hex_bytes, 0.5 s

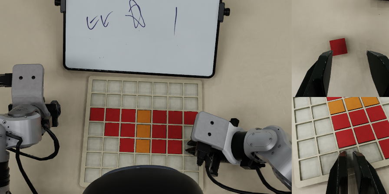R 98 850 262, -69 70 19, 26 -1 97, 8. L -175 826 329, -1 84 55, 100 -1 3, 44. Camera 864, 2 92 39, 100 -2 0

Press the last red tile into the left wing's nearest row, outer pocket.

800800800800800800E697F576687E8FD8376B4740
